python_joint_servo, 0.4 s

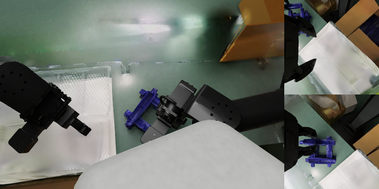R joints -61 -42 95 -136 35 49 88, 274 -84 112, 0 0 -100, 70 71 0, 30. L joints 84 122 70 -116 -54 -66 -42, 311 224 132, 1 0 -100, 71 70 0, 92. Camera 144 21 869, 30 -4 -95, -13 -99 0
right.servo_j([-1.069, -0.739, 1.664, -2.372, 0.612, 0.860, 1.539])
right.gripper.move(0.030)
left.servo_j([1.465, 2.133, 1.230, -2.030, -0.949, -1.159, -0.733])
left.gripper.move(0.092)

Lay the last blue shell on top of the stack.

right.servo_j([-1.121, -0.700, 1.708, -2.362, 0.568, 0.911, 1.512])
right.gripper.move(0.000)
left.servo_j([1.468, 2.119, 1.231, -2.032, -0.966, -1.166, -0.720])
